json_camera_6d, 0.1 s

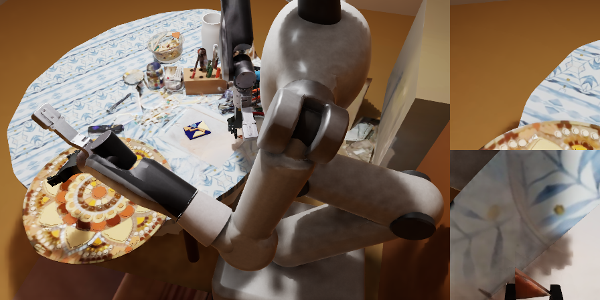R 53 -55 1189, 0 65 76, -99 11 -9, 27. L -418 47 925, -74 15 66, 39 -71 59, 69. Camera 924, 0 -64 -77
{"right": {"position": [0.053, -0.055, 1.189], "rotation": [0.140, 0.753, -0.642, -0.990, 0.108, -0.089], "gripper": 0.027}, "left": {"position": [-0.418, 0.047, 0.925], "rotation": [-0.554, -0.693, -0.462, 0.389, -0.706, 0.593], "gripper": 0.069}}

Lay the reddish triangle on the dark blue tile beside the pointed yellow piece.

{"right": {"position": [0.029, -0.061, 1.188], "rotation": [0.310, 0.731, -0.608, -0.951, 0.229, -0.209], "gripper": 0.017}, "left": {"position": [-0.418, 0.047, 0.925], "rotation": [-0.554, -0.693, -0.462, 0.389, -0.706, 0.593], "gripper": 0.069}}
